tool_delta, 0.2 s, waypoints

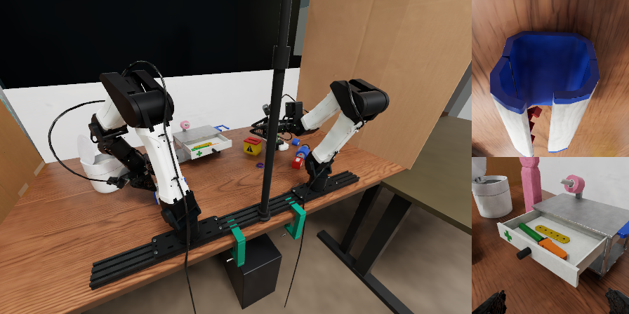R 77 321 790, -97 14 19, 19 0 98, 61. L -303 431 553, 39 91 16, -36 0 93, 95. Camera 528, 0 51 86, 100 0 0

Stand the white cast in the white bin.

R500500500500500500499 L501499507502498500501
